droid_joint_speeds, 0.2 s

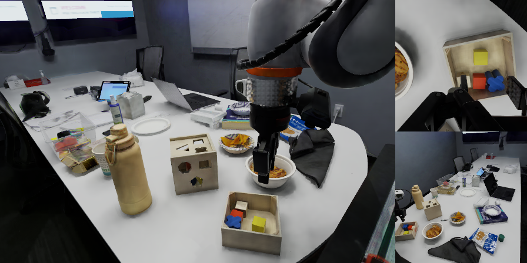R joints 10 -4 25 -167 0 164 15, 280 185 174, 0 -2 -100, -31 95 -2, 51. Camera 70 558 476, 69 -59 -42, -68 -73 -8

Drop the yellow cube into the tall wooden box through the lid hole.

[0.14, 0.46, -0.41, 0.14, -1.24, 0.28, 0.83, 0.42]
